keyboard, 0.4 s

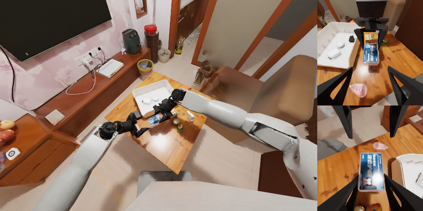R -4 638 312, -58 74 -35, -50 1 86, 58. L -90 602 264, 71 56 43, 52 0 -86, 89. Base. Head 0 57. Camera 753, 0 84 54, 100 0 0

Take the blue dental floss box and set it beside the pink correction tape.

R> x6 L> d7 f7 w2
